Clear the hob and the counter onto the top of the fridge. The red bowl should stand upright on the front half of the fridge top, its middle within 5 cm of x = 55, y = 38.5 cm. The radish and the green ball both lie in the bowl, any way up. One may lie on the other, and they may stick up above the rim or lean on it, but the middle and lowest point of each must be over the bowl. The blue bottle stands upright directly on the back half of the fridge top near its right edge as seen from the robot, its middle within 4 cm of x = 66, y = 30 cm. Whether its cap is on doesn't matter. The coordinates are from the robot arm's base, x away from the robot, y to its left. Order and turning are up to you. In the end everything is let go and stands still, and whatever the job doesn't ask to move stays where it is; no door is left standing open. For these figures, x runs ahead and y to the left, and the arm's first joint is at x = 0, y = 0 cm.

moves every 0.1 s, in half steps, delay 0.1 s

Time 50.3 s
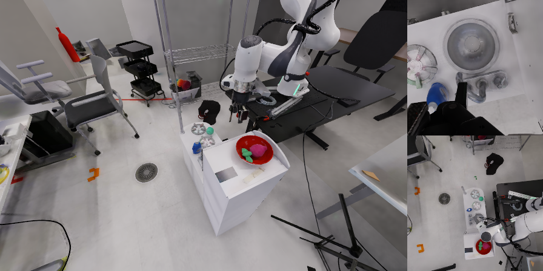C548 R543630399506600505517504402074e613495459

R475548570499508497500
R474556565499508497500
R474564561499506497500
R471570558497506497500
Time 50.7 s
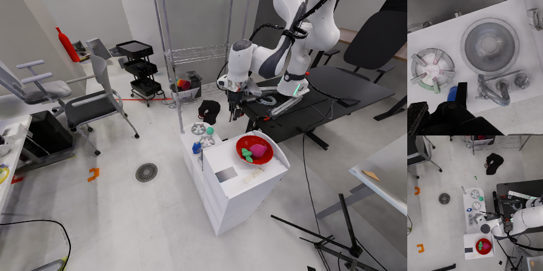C548 R540635409506600505512505401074e611496461

R471574558497506497504
R469574557499508497500
R469574557499508497500
R469572557499508497500
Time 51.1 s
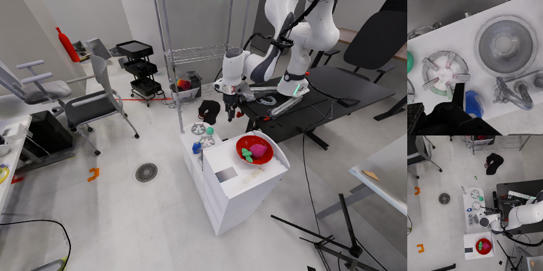C548 R537645418507600505507505400078e606499461

R467572556499508497500
R466574558499508497500
R464574558499506497500
R462574559499506497500
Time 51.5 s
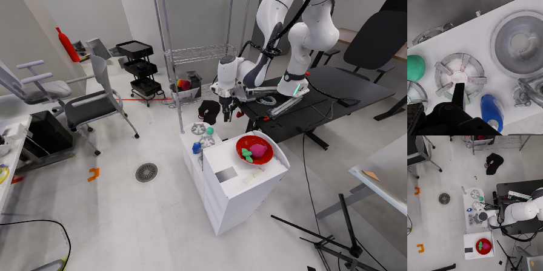C548 R534654428508600505502505400078e600504461

R460574558499506497500
R456576557501508498500
R454576557501508498505
R455578555501508498505
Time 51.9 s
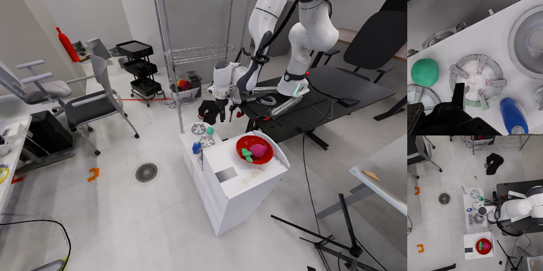C548 R530665439510599505496506400078e593510463

R454578557500506500505
R454580557500506500500
R453580558500506500500
R453580560501508498500
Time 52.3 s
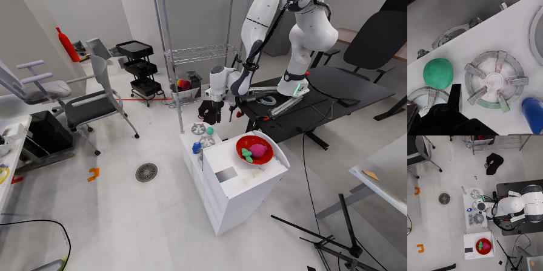C548 R527674447510599506492506401083e587516464

R453580560501508498500
R452580562500506500500
R452582562500506500500
R454582563500506500500
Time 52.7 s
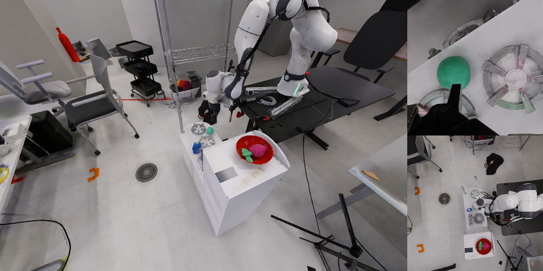C548 R523683456512599506487507401083e581524467

R454582563500506500500
R452584562500506500500
R454584563500506500500
R455582561502506501500
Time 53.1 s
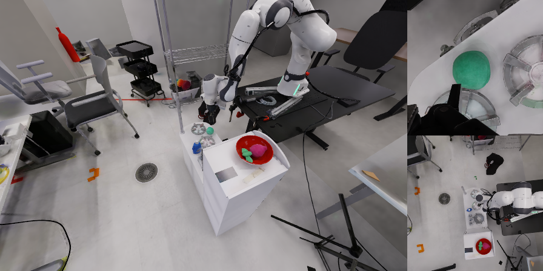C548 R519693465513599505482507402083e576533470

R462566544
R467562536502502501500
R470558528
R472554527500500500500
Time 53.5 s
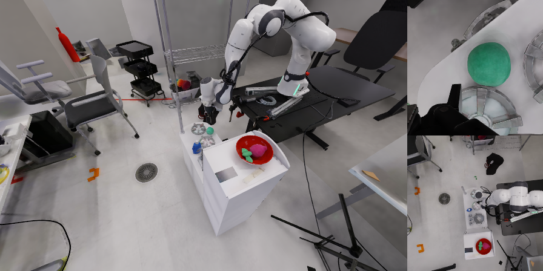C548 R516701472513599505478508403083e573541473

R476542522
R480540521
R482538517
R485536514
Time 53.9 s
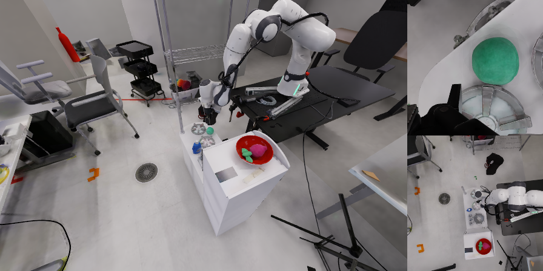C548 R515706475513599505477508403083e572545474

R486536512500498500500
R488532511
R488532511
R488532511
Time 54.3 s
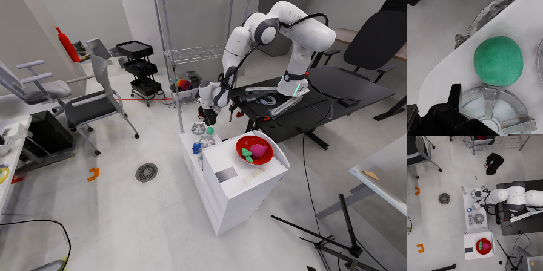C548 R514709475513599505476508403083e571548475

R488532511
R489528509
R489522509
R487518508
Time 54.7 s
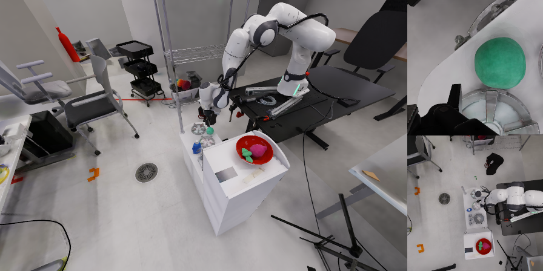C548 R515711476514599505476509403083e571550475

R487516508
R487514508
R489514507
R491514508
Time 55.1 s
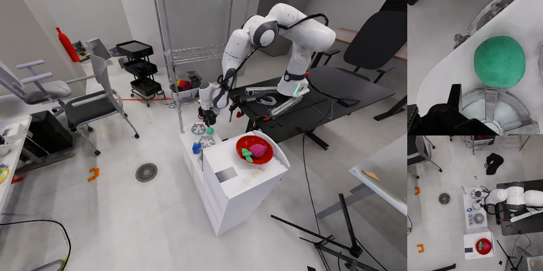C548 R514711476513599505476508403083e571551475

R494512506
R497506503
hold
hold
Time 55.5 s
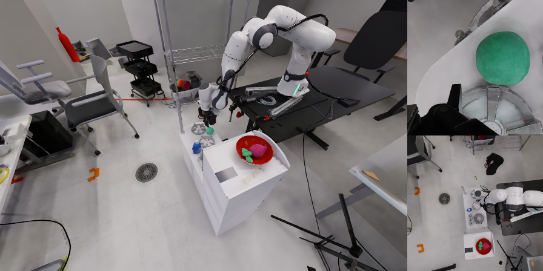C548 R513713477513599505477508403083e571553475

R501496498
R503496499
R504496499
R504496499
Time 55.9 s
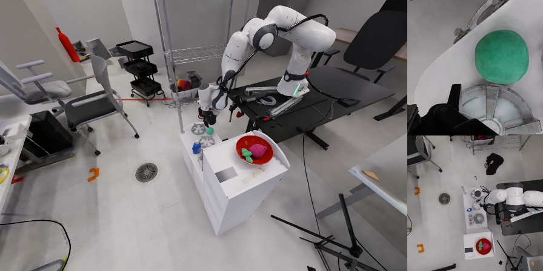C548 R512713477513599505478508403083e571554474

R504498501
R504498501
R504498501
R504498499
R504498499
R503496499
R503496499
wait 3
R504518499
R508538501
R512564502
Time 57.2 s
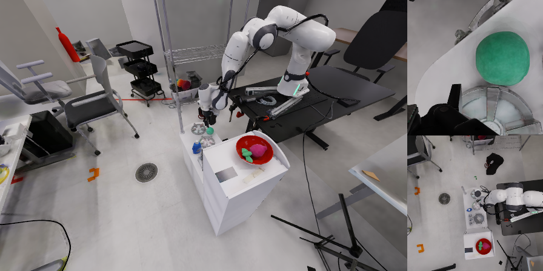C548 R513714477513599506478509403083e571555474

R512584502
R502576501
R492576498
R486570498498502506500
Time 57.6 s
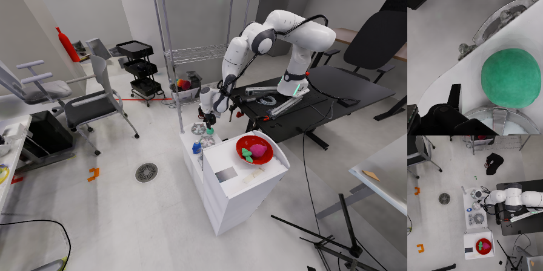C548 R517721478516599506478510403083e570559474

R482564496498502506500
R482558496498502508500
R484552499498502508500
R484548499498502506500
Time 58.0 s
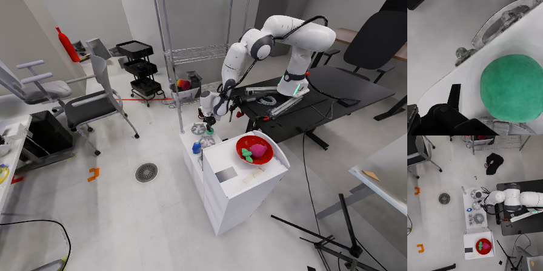C548 R518727478516599507479510403083e570565474

R484544499498502506500
R484536499498502506500
R485536499498502506500
R487536500498502506500
